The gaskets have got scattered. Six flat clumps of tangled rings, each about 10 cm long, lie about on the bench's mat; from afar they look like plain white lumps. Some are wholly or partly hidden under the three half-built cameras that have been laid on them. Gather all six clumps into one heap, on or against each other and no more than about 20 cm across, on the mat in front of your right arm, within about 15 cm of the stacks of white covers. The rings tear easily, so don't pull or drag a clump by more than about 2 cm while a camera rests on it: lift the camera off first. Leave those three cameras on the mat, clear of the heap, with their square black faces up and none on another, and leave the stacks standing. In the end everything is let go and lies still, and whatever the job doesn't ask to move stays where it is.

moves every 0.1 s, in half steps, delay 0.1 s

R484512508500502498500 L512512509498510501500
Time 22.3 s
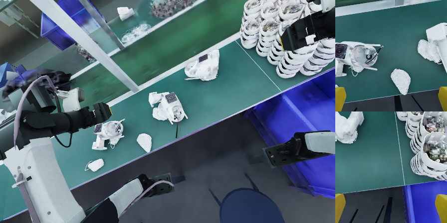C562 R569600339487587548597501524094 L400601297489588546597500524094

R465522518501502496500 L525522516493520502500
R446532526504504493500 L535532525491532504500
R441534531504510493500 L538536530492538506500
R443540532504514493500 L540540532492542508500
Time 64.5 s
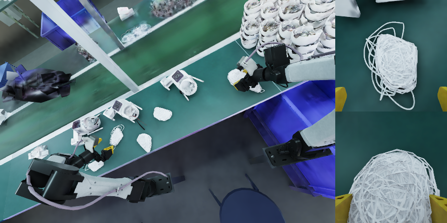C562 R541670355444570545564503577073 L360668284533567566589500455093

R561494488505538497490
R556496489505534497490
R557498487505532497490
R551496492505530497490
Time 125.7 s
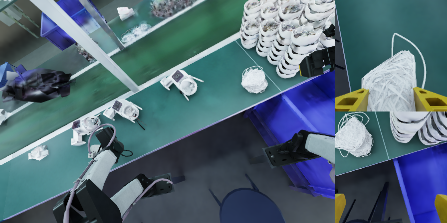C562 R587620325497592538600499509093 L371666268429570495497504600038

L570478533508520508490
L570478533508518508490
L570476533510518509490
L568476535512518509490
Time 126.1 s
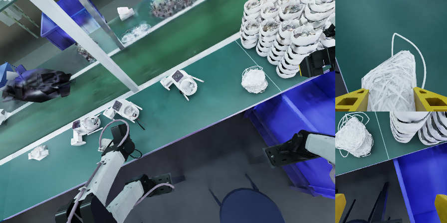C562 R587620325497592538600499509093 L384666274429571506514506599038

L566472541516516510490
L568470543517516508490
L568466549517516508490
L569464556519518507490
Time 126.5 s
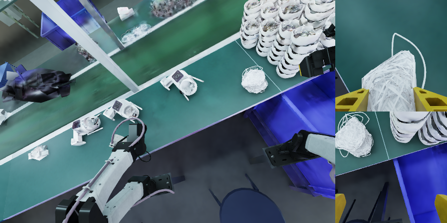C562 R587620325497592538600499509093 L397666278430570516530508595038

L570464558521518505490
L573466555519520505490
L575466555518520502490
L577466556516520502490
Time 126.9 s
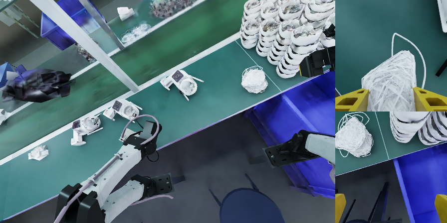C562 R587620325497592538600499509093 L410664284433569528544506590038

L577466556516520502490
L580468554514522501490
L580468552514524501490
L582470551514524501490
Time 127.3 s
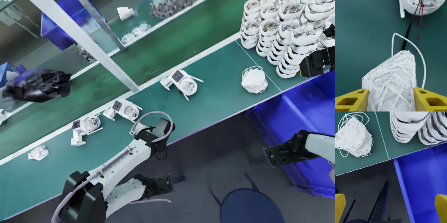C562 R587620325497592538600499509093 L423663291438569539557505582038

L582470551512524501490
L584470551512526501490
L586468554512526501490
L588468554512528501490
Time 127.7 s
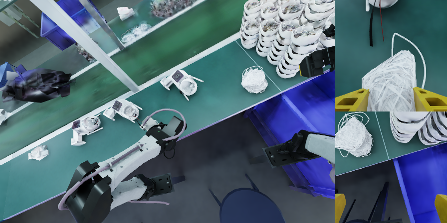C562 R587620325497592538600499509093 L435662296445569547568504573038

L590468555510530502490
L590468553510532502490
L591468551507532504490
L589470548507532504490
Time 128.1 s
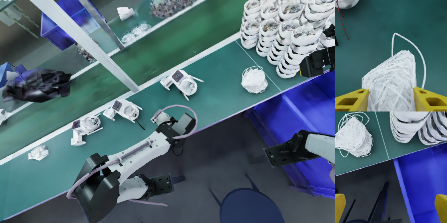C562 R587620325497592538600499509093 L449661303453568557578502562038

L593470549505532503490
L594470547505534503490
L596472546506534501490
L597474542504534501490
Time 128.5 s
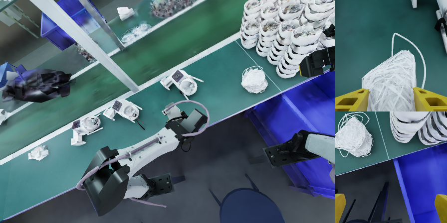C562 R587620325497592538600499509093 L462660310462566565587501549038

L597476542501534502490
L599474542502534500490
L601474543502536500490
L601474541502536500490
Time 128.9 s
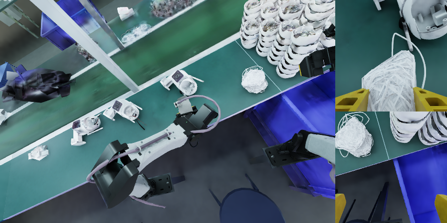C562 R587620325497592538600499509093 L475659317473566570594501535038

L602474539502536500490
L602474537502536500490
L604474537502536500490
L606474538502536499490
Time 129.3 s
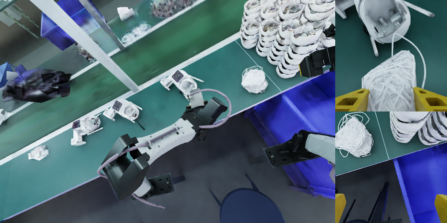C562 R587620325497592538600499509093 L488658323484566573598502519038

L606474538502538499490
L605474536504538499490
L607474534504538499490
L607474532502538499490
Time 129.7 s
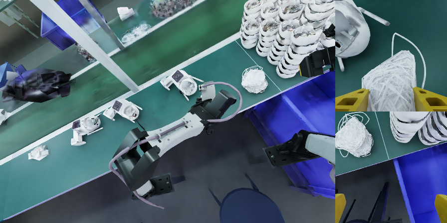C562 R587620325497592538600499509093 L501658330497566575600502503038

L609474533502538499490
L609472535503538497490
L609470533503538497490
L610470531503538497490
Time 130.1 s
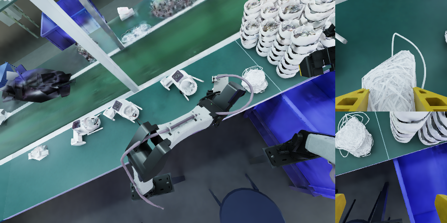C562 R587620325497592538600499509093 L515657336509566575599502487038

L610472531503538497490
L606476528502538499490
L605478527502538499490
L605478527502538499490
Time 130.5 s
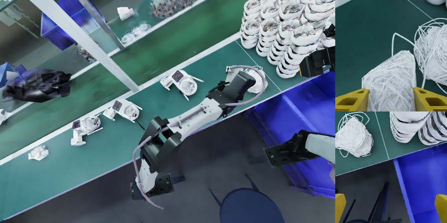C562 R587620325497592538600499509093 L529656342521565572596501470038

L605478527502538499490
L597478523503536497490
L577478514503528497490
L566482508503526497490
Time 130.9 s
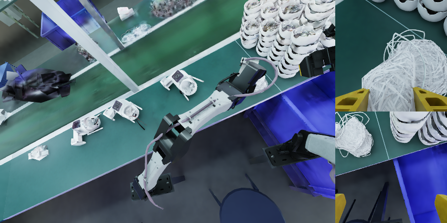C562 R587620325497592538600499509093 L543656348532566568590502456038

L562480509503524495490
L558482508503522495490
L550486506501518496490
L538484503501514496490
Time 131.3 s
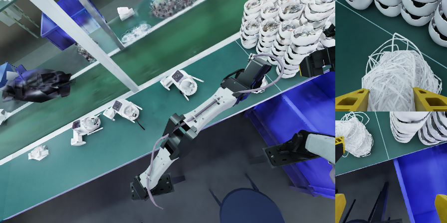C562 R587620325497592538600499509093 L550657350539566564585502447038

L529486501503510495490
L523488499503508495490
L521492499503508495490
L521498499503506495490
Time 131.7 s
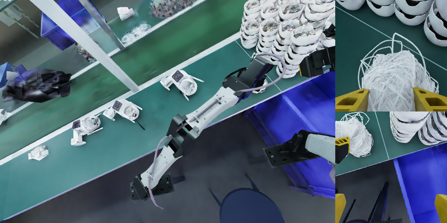C562 R587620325497592538600499509093 L553658350541567563583502444038

L519500498503506495490
L515502497501506496490
L512504495
L510506494
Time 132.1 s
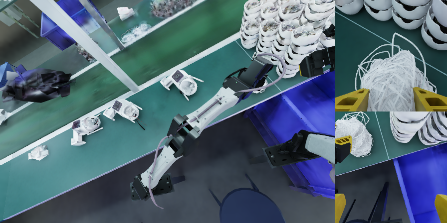C562 R587620325497592538600499509093 L554658351543565563582501443038

L510506494
L509504496
L509500496
L509496496
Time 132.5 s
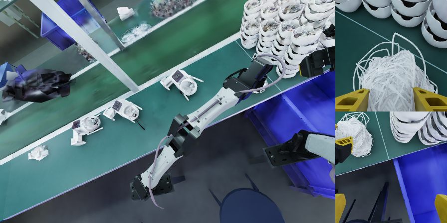C562 R587620325497592538600499509093 L554660351542565563582501443038

L509488498
L506484499
L504486499
L504492499
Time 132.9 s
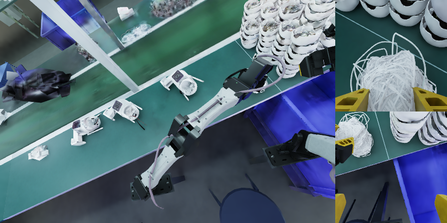C562 R587620325497592538600499509093 L554660351543565562581501442038

L502492499
L502494499
hold
hold
